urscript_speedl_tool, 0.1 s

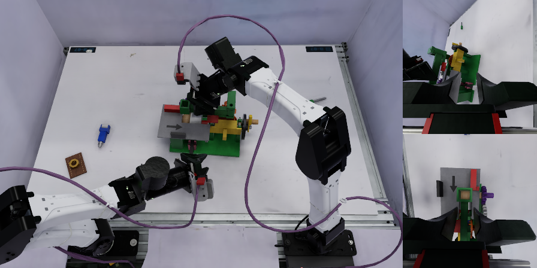R -33 773 521, -71 70 8, 9 -2 100, 38. L -6 802 350, 85 29 43, 12 69 -71, 37. Camera 955, -2 88 48, 100 2 0

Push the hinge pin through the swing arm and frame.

speedl(in_tool([0.005, 0.005, -0.004, 0.00, 0.00, 0.00]), a=5) # right
rq_move(139) # right
speedl(in_tool([0.000, 0.000, 0.000, 0.00, 0.00, 0.00]), a=5) # left
rq_move(141) # left
